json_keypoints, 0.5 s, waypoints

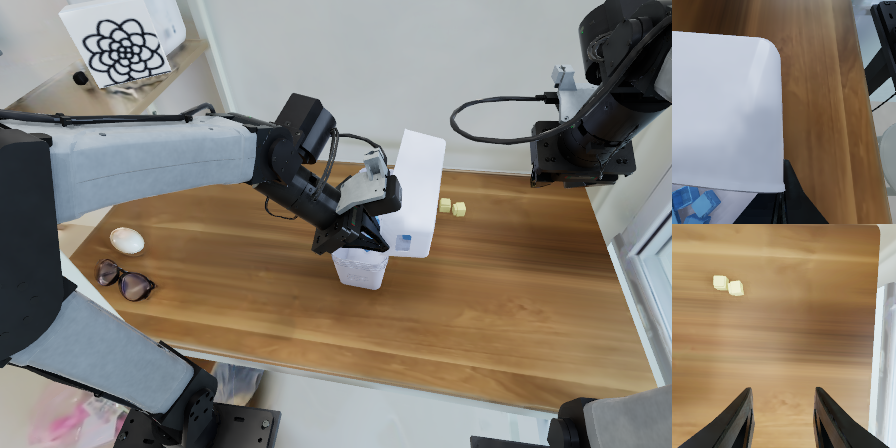R 322 -223 197, 41 1 -91, 1 -100 0, 40. L 238 4 138, 1 -74 -68, -100 0 -1, 1. Camera -111 -11 550, 67 15 -73, 14 -99 -7
{"right": {"points": [272.9, -223.6, 306.0, 322.2, -192.8, 196.8, 322.7, -253.2, 196.7]}, "left": {"points": [236.6, 92.9, 219.5, 227.0, 4.4, 138.3, 248.2, 4.5, 138.5]}}

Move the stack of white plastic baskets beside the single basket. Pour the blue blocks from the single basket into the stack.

{"right": {"points": [272.9, -223.5, 306.0, 322.2, -192.8, 196.7, 322.7, -252.9, 196.6]}, "left": {"points": [238.2, 103.0, 210.8, 228.5, 8.1, 137.4, 248.5, 8.2, 137.3]}}
